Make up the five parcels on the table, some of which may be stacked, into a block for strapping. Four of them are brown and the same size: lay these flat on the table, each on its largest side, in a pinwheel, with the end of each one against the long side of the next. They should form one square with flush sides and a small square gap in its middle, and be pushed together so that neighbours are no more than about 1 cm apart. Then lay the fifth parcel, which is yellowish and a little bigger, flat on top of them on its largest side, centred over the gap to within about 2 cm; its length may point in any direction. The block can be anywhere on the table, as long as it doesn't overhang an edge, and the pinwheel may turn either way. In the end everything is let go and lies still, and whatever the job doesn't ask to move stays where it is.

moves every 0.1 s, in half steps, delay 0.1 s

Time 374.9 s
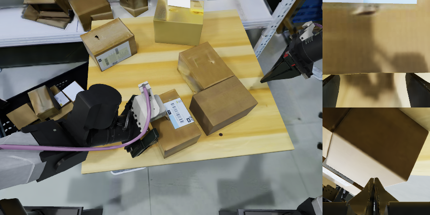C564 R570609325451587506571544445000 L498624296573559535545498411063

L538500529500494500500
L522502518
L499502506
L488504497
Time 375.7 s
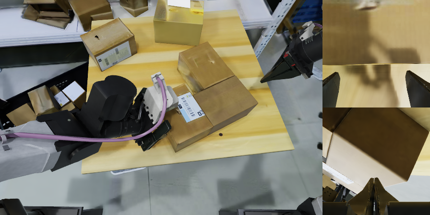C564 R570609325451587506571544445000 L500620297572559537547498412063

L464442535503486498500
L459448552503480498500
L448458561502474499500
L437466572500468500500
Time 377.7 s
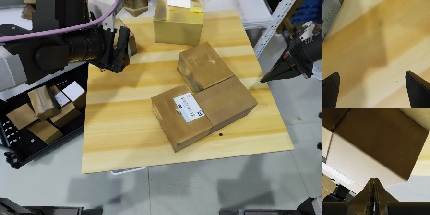C564 R570609325451587506571544445000 L471601342535563569590496457063

L443496583497458502500
L441500584497456502500
L442500578497458502500
L442506578497454502500
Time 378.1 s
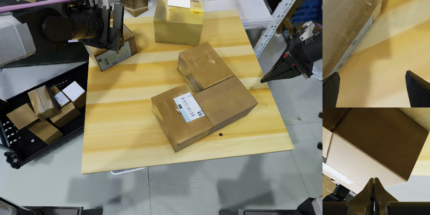C564 R570609325451587506571544445000 L466599353524563574596497472063

L440508579497452502500
L446510570498456501500
L445518563500456503500
L450522556498456504500
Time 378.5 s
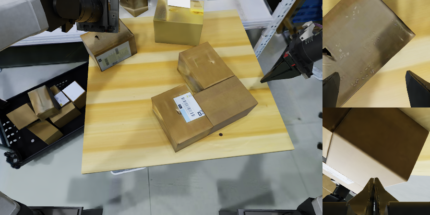C564 R570609325451587507571544445000 L461599366507564577600497493063

L454524551497458502500
L457522536497468502500
L460524526497472502500
L463524521498474504500
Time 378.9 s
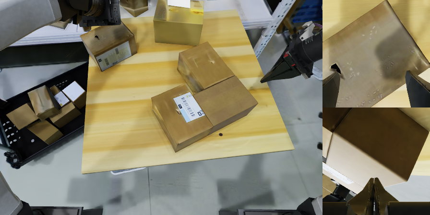C564 R570609325451587507571544445000 L459602372497564576600498507063

L468528520498474504500
L469532516495476504500
L473530514495478504500
L474526512497480502500
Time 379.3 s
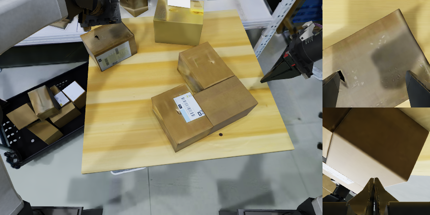C564 R570609325451587507571544445000 L457604375489565575599498516063

L474524512497482502500
L476526511495482504500
L479522509496486505500
L479520506498488504500
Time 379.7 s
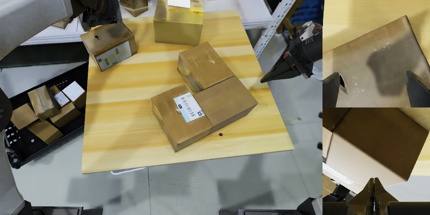C564 R570609325451587507571544445000 L456606377485565574598498522063

L480514503498492504500
L481512502498492504500
L483514501498494504500
L483514501498494504500
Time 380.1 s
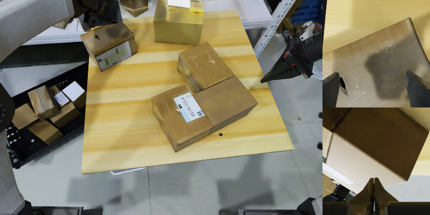C564 R570609325451587507571544445000 L455606377483565574597499524063

L481514502497494502500
L481514502497494502500
L484514502497494502500
L486514501498496504500
L486514501498496504500
L483514501495496504500
L483516501495494504500
L483514501498496504500
L484516499498496504500
L484518499495496504500
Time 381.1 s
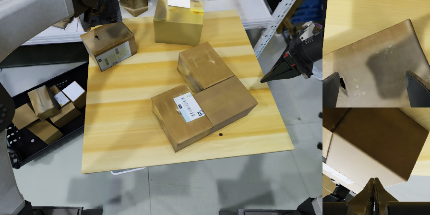C564 R570609325451587507571544445000 L456606377483564574597498524063

L482520496495496504500
L483518498495496504500
L483518498495496504500
L483520498495496504500
L483518498495496504500
L483518498495496504500
L483518498495496504500
L483518498495496504500
L483518498495496504500
L479534493494496505500
L477550490491494507500
L473564485489494509500
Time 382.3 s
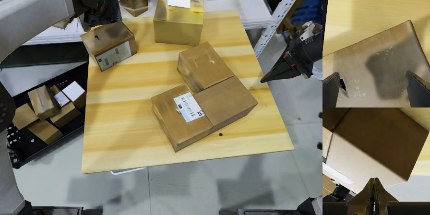C564 R570609325451587507571544445000 L455607377482565574597499525063

L474572482489496509500
L475574481488496507500
L474570480488496507500
L480566480488498507500
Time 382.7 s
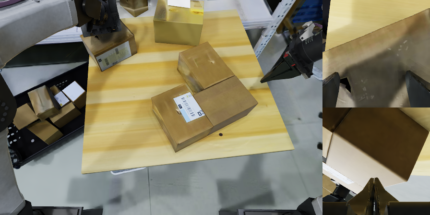C564 R570609325451587507571544445000 L453614376480567572596501526063

L479574473482500506500
L480588465476500508500
L481600459471502508500
L493608452468506505500
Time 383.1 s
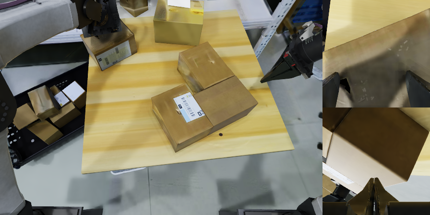C564 R570609325451587507571544445000 L453614376479566573596501527063

L507614444465510504500
L518602438468510502500
L526588432470512501500
L529578424473512501500
L540568418476516501500
L550570411474518502500
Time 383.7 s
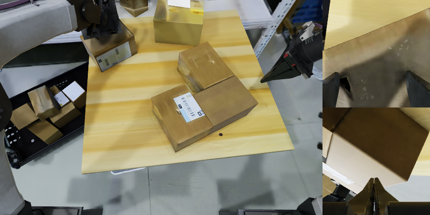C564 R570609325451587507571544445000 L453614374480566573596500527063

L554570407476518501500
L556570406476518501500
L558572405474518500500
L558572405474518500500
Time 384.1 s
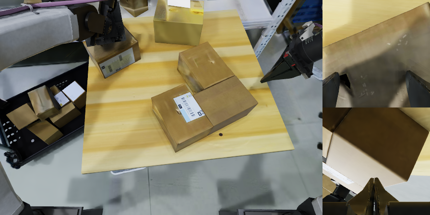C564 R570609325451587507571544445000 L458614367481566573597501524063

L558572405477518500500
L556572403476518501500
L556572403476520501500
L555572401474520500500
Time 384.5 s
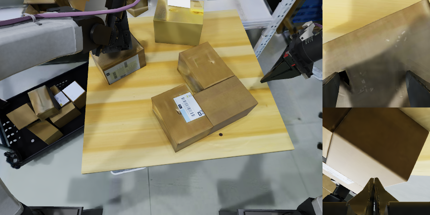C564 R570609325451587507571544445000 L464614358484566574598501521063

L554572400474520500500
L554572400474520500500
L553572398474520502500
L551572399474520502500
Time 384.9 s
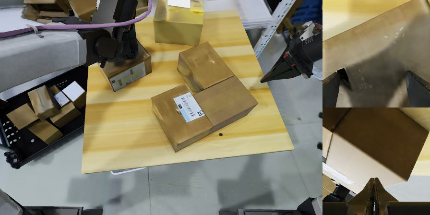C564 R570609325451587507571544445000 L469614352486566574598501517063

L550572398474518502500
L547574398474518502500
L542574401474518502500
L534574410474518502500
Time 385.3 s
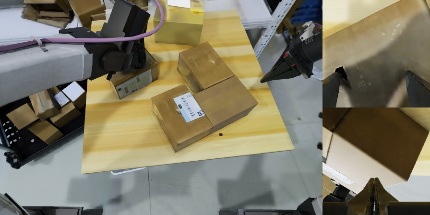C564 R570609325451587507571544445000 L476614343489565575599501514063

L526572416474516505500
L521570420474514505500
L519570427475514507500
L509568437475512507500
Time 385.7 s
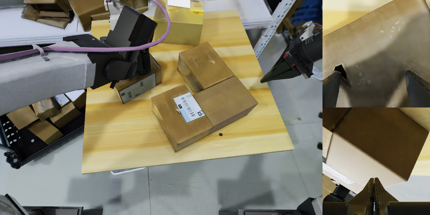C564 R570609325451587507571544445000 L478614340489565575599501513063

L501566446476510508500
L496564450477510510500
L492564453479510512500
L487562457480508513500
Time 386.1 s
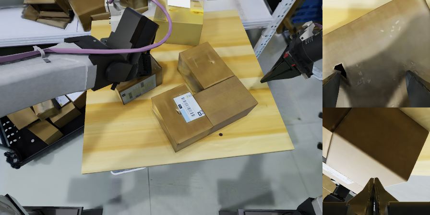C564 R570609325451587507571544445000 L478614339489565575599500514063

L487562457480508513500
L487562457480508513500
L488562456480508513500
L488562456480508513500
L488562456480508513500
L488562456479508512500
L488562456479508512500
L488562456479508512500
L488562456480508513500
R499502498 L506562449478514507500
L524562443475520504500
L534566430474524502500
R499502498 L544572420470530501500
L554574407470534501500
L558574402470536501500
L560576398471538502500
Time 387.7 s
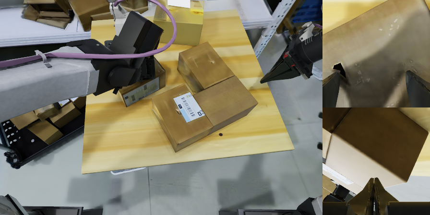C564 R570609325451587506571544445000 L483614335494565575600500508063

L559576396471540502500
L557576395470540503500
L557576395471538505500
L543574408472532506500
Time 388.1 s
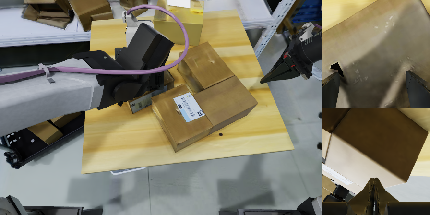C564 R570609325451587506571544445000 L490614329502566575600499498063

L524574420475526510500
L502572440477520513500
L489570447478514514500
L487556457483512514500
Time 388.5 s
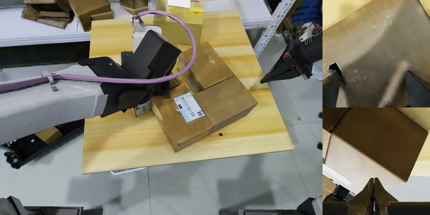C564 R570609325451587506571544445000 L492614327504565576600499496063

L489542466487510513500
L493518475492508509500
L496492482499508506500
L495464486500506503500
L493436488501506502500
L497436492503506498500
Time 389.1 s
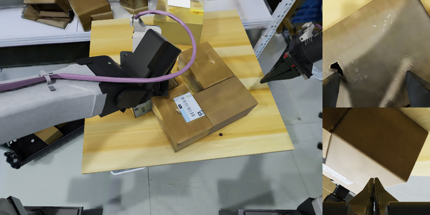C564 R570609325451587507571544445000 L491613326502567574600502495063

L480452488505516494500
L456474476502526493500
L454488473499524498500
L443500466499534498500
